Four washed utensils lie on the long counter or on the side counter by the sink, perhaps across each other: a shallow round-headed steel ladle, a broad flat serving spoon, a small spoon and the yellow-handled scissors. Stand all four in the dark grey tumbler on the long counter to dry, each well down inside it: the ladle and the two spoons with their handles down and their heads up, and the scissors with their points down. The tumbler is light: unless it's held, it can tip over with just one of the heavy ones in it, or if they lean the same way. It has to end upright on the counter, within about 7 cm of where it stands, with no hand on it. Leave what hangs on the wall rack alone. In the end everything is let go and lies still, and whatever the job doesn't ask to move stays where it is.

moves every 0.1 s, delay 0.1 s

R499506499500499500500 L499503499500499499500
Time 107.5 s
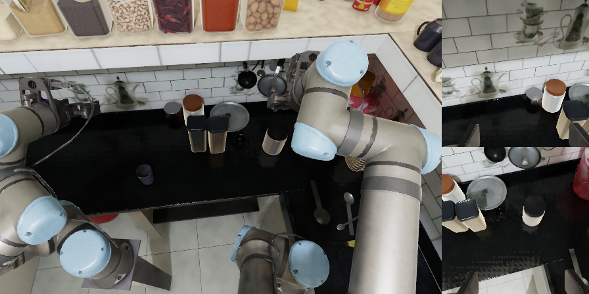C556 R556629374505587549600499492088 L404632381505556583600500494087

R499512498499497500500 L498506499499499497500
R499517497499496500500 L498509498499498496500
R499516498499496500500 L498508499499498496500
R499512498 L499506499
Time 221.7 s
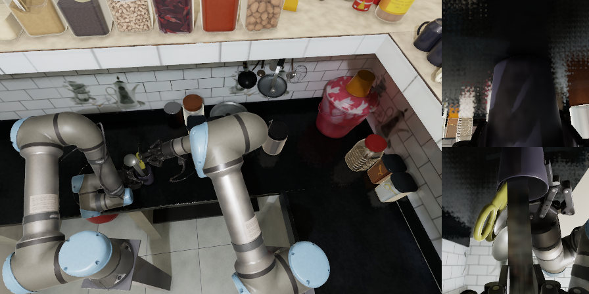C556 R418741396411545493510504401028 L413781396578549540454500589073

R501504500500498500490
R501505500
R501505500500498500490
R501504501
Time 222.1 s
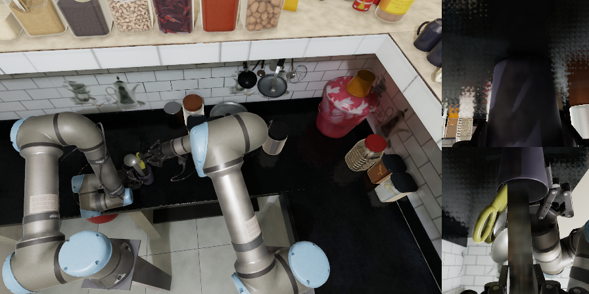C556 R418742396411545491512505401028 L413781396578549540454500589073

R501504500500498500490
R500504501
R501505500
R501504501500499500490
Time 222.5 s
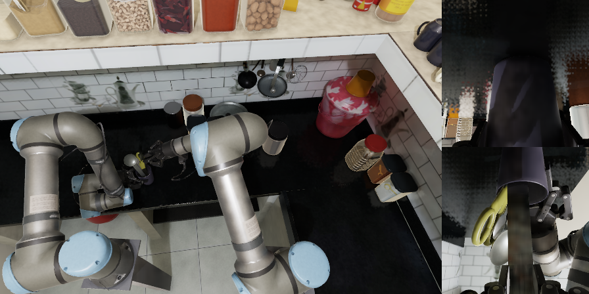C556 R418743396411545490514505401028 L413781396578549540454500589073

R501504500
R501505500500498500490
R501504500
R501504500
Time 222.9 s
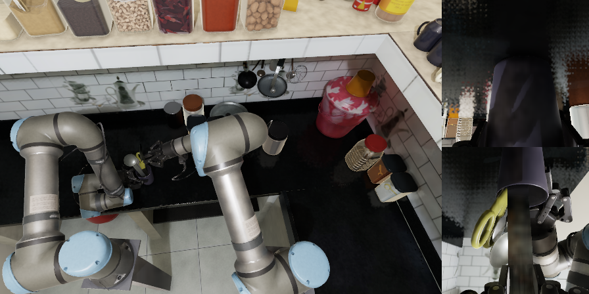C556 R419744396411545488516505401028 L413781396578549540454500589073

R500504500500499500490
R500504500
R500504500501498500490
R501504500
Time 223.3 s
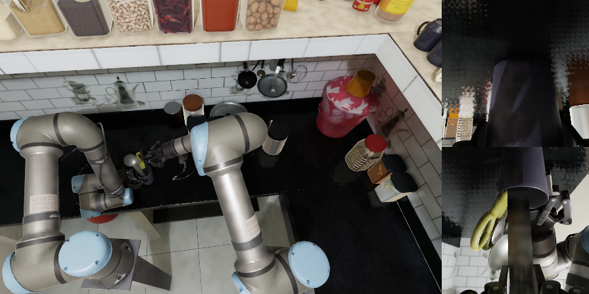C556 R418745396412545487517506402028 L413781396578549540454500589073

R501505500
R501505501
R501504500500499500490
R501504500
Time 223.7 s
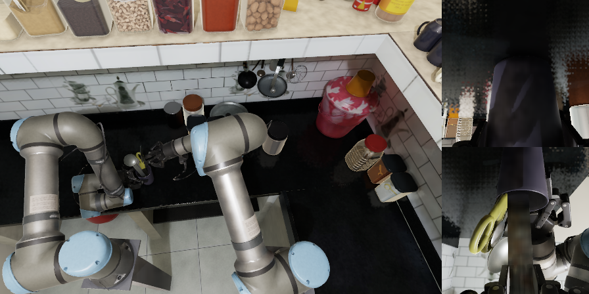C556 R419746396412545486518506402028 L413781396578549540454500589073

R501504500
R500504501500499500490
R500504501
R501504500500498500490
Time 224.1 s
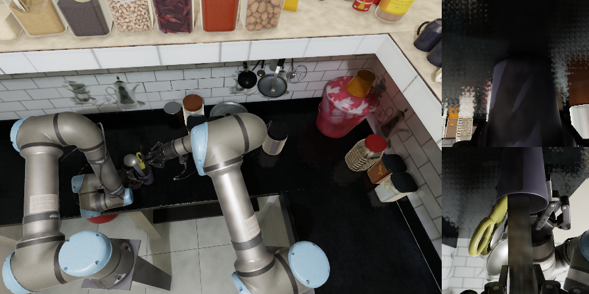C556 R419747396412545485520507402027 L413781396578549540454500589073

R501504500
R501504500
R500504500500499500490
R501503500
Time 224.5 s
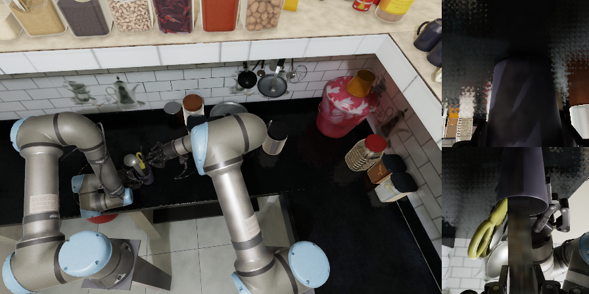C556 R419748396412545484521507402027 L413781396578549540454500589073

R501503500
R501503500
R501504500501500501490
R500504500
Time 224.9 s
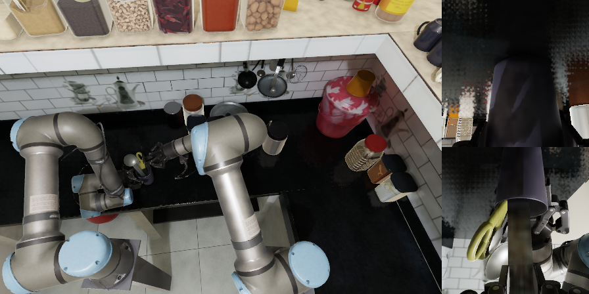C556 R419749396412545483522507403027 L413781396578549540454500589073

R500504500
R500504500500499500490
R501505499
R501504499
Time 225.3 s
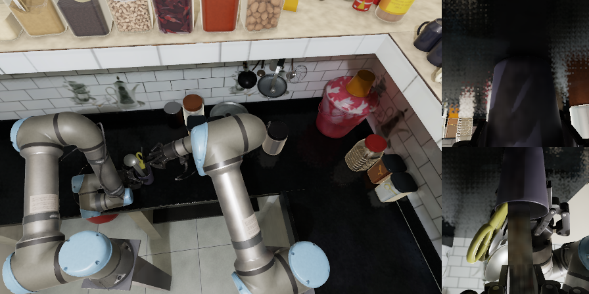C556 R419750396412545483522508403027 L413781396578549540454500589073

R501504499
R501504500501499500490
R501505499
R500504500
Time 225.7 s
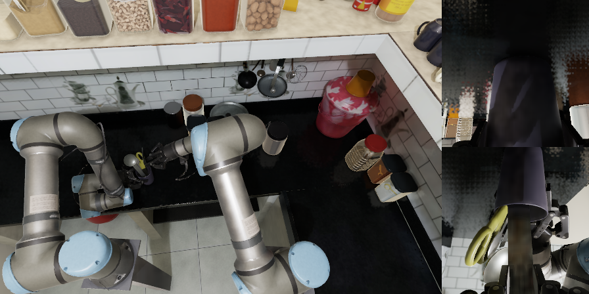C556 R419751396412545483523509403027 L413781396578549540454500589073

R500504500
R500503500
R501504499
R501504499
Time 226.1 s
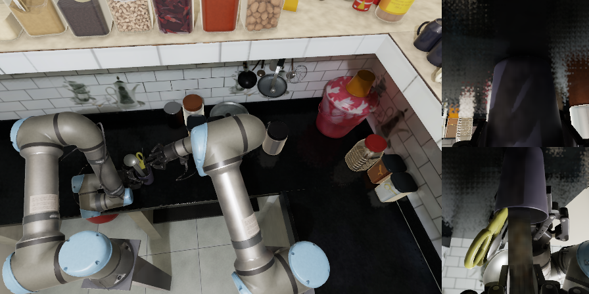C556 R419752396412545483524509403027 L413781396578549540454500589073

R501505499500500501490
R500504499
R500504499
R500504500501499500490
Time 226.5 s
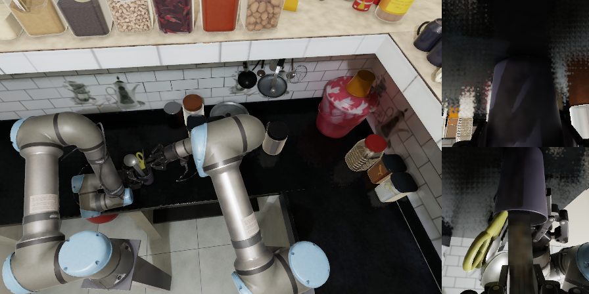C556 R419753396412544483524510403027 L413781396578549540454500589073

R501504499
R501504499
R501504499
R500505499
